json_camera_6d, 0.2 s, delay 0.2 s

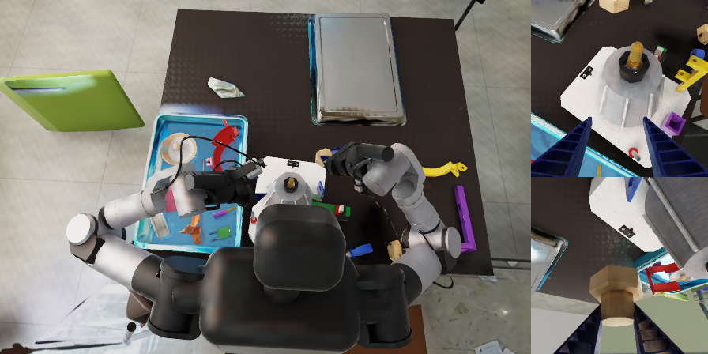R 187 -67 1134, -34 -12 93, -79 57 -22, 32. L -15 26 1099, 65 -3 76, 42 84 -33, 57. Camera 1341, -1 -35 -94
{"right": {"position": [0.187, -0.067, 1.134], "rotation": [0.509, 0.811, 0.287, -0.791, 0.573, -0.216], "gripper": 0.032}, "left": {"position": [-0.015, 0.026, 1.099], "rotation": [0.628, -0.535, -0.565, 0.424, 0.844, -0.327], "gripper": 0.057}}

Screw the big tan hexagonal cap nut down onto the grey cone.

{"right": {"position": [0.148, -0.058, 1.084], "rotation": [0.634, 0.709, 0.310, -0.655, 0.705, -0.272], "gripper": 0.000}, "left": {"position": [-0.023, 0.026, 1.102], "rotation": [0.627, -0.536, -0.566, 0.425, 0.844, -0.328], "gripper": 0.057}}
